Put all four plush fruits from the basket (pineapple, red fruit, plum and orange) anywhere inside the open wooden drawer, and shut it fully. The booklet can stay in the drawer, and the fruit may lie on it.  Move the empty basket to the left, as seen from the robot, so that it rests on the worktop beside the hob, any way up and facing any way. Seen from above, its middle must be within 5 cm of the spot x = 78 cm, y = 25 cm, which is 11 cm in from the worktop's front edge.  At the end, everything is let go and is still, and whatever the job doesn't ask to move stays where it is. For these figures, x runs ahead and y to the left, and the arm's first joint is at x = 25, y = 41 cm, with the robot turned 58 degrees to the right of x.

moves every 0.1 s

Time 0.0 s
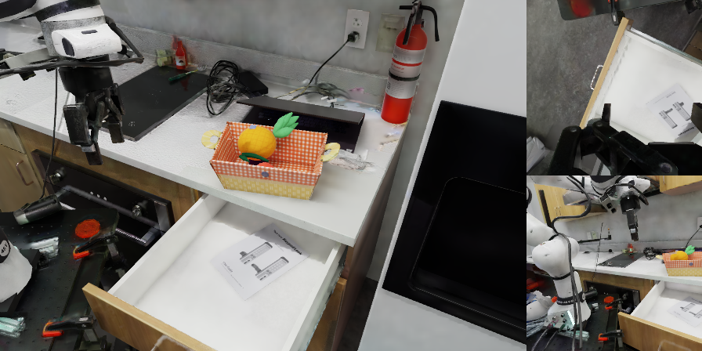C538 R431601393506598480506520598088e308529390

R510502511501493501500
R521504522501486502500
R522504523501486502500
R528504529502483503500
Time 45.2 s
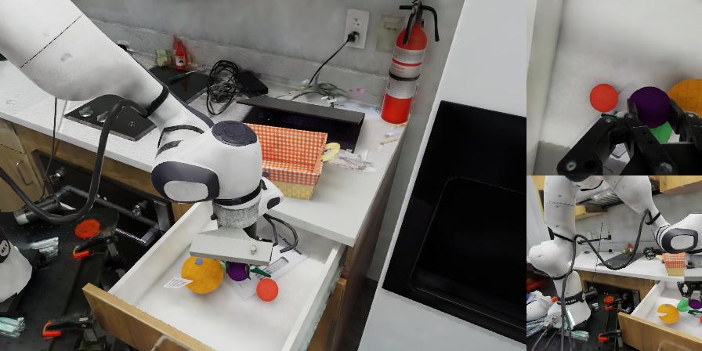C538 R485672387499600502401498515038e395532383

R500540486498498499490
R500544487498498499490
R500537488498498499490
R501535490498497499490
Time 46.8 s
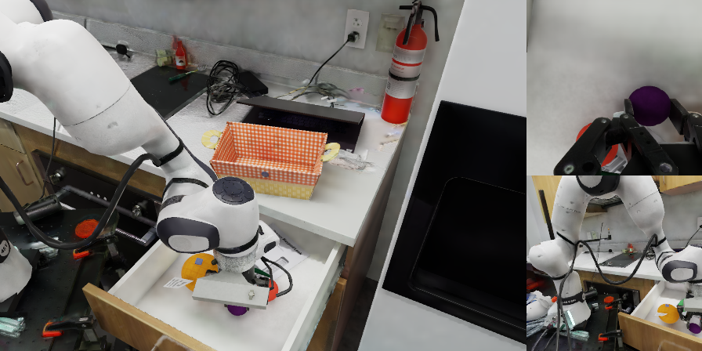C538 R484696383499600502401499515045e409544379

R503505496497499499516
R504503496497499499507
R504502496497499499500
R504502496497499499500
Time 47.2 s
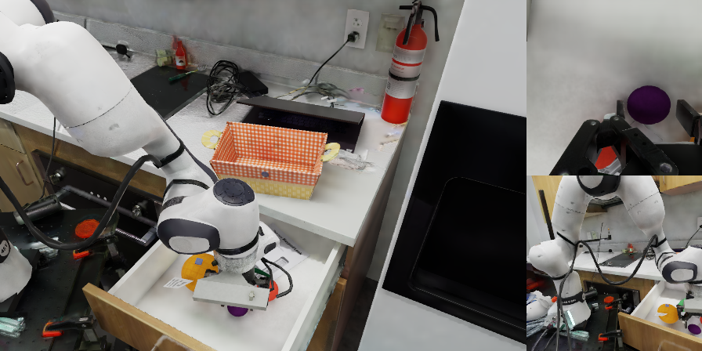C538 R484697383499600502401498514062e409545379

R503502496497499499500
R503502497
R502501499
hold
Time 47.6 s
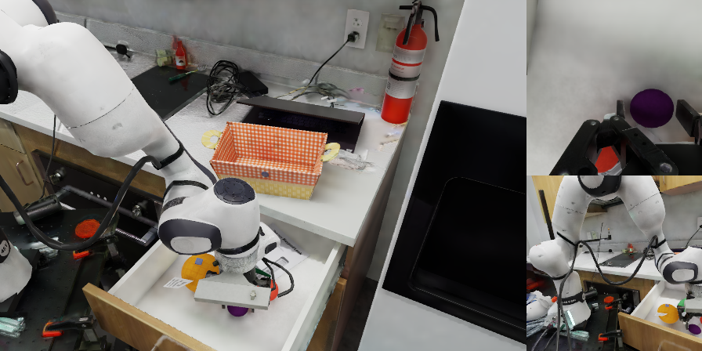C538 R484698383499600500401499514062e410545380

hold
hold
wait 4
R497477503
R495455506
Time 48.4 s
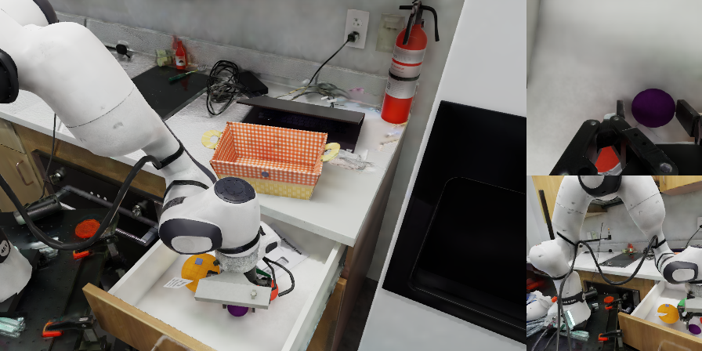C538 R485697382500600500401500514062e409544380

R486437517
R475425528
R471440526
R470443533
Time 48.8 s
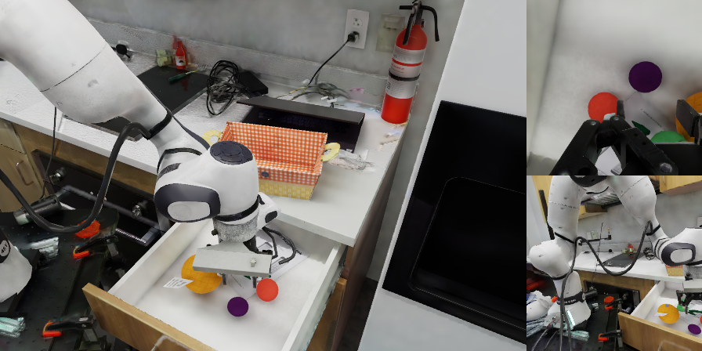C538 R485680388502600499401502513061e399535383

R473445538
R482443546502501502500
R490438552502501502500
R497437554502501502500
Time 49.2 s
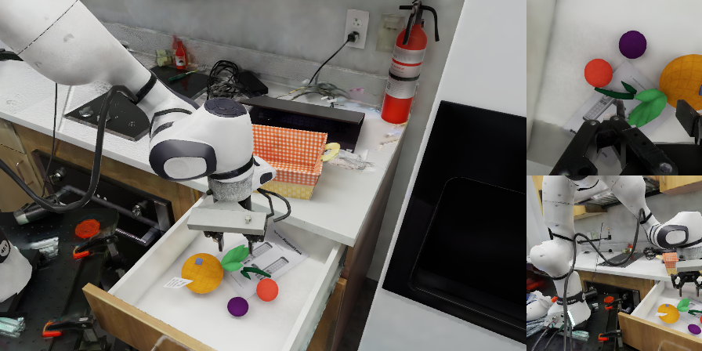C538 R483665401502600498401502513061e390529387

R504437553502501503500
R509439553502501503500
R513441553502501503500
R514443553502501503500
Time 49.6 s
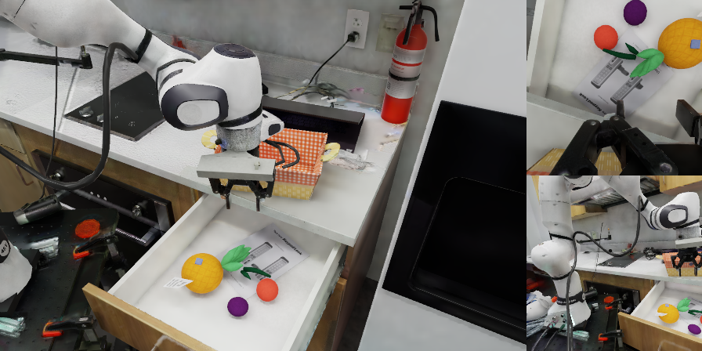C538 R488648415503600498401503513061e385526391

R515444554503501503500
R515444554503500503500
R516444555503500503500
R517445555503500504500
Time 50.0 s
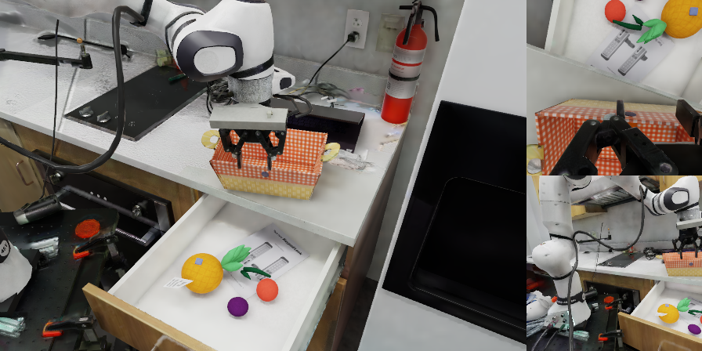C538 R494631430504600498401504513061e385526394

R518447556503500504500
R513465541503500505500
R508483526502500504500
R503497513502500505500
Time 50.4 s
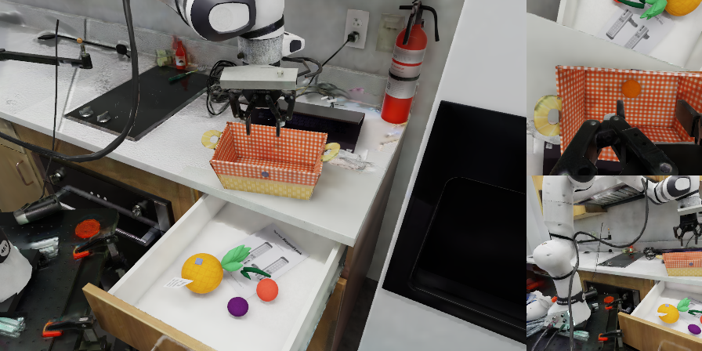C538 R498619441503600499401504514061e387528396

R499503506501500504500
R497502505501499504500
R496500505501499503500
R496498505501499503500
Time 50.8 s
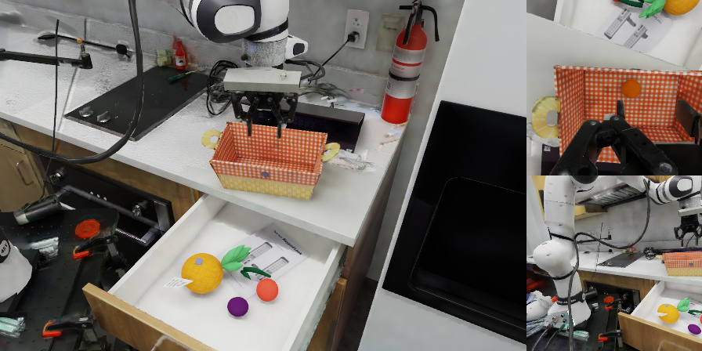C538 R499621441501600499401501514061e389529397

R497498504
R498498503
R499500502
hold
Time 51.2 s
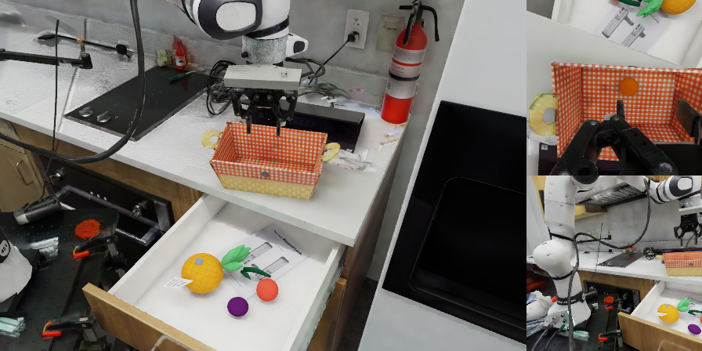C538 R498620442500600499401500514061e390529397

hold
hold
hold
hold
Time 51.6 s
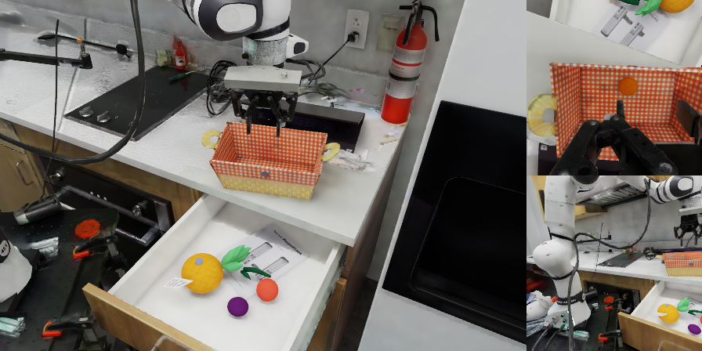C538 R498620442499600500401499514061e390529397

hold
hold
R502513505
R505527510
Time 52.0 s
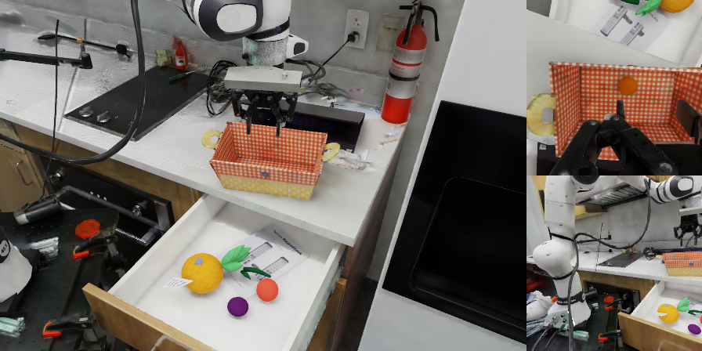C538 R498621443499600500401499513061e391530397

R509540515
R510535513
R510539512
R511539512499501497500
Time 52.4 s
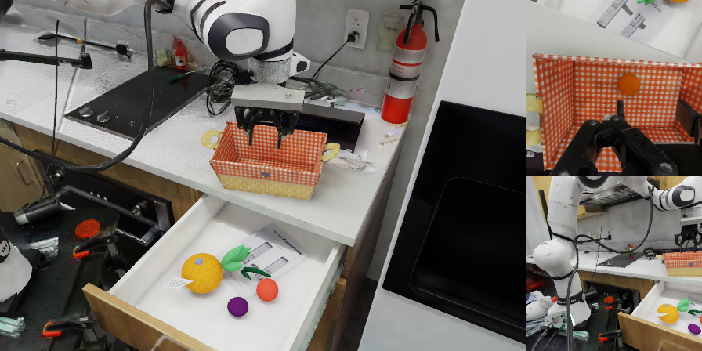C538 R499630446497600502401497512061e395533397

R512543513498501497500
R510533509497502496500
R508537505497502496500
R507539502497502496500
